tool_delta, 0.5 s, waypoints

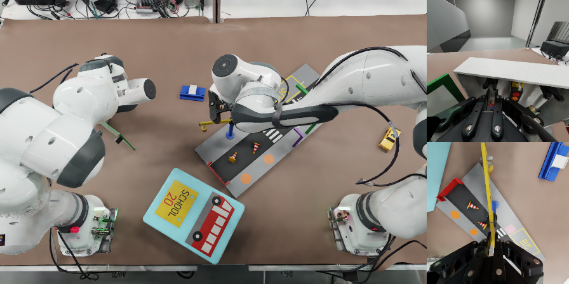R 112 872 408, 25 97 2, -8 0 100, 9. L -511 926 520, -85 50 16, 19 0 98, 12. Camera 1045, -1 94 34, 100 1 0

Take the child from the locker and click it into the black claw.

R500500500500500500491 L509500495500500500488
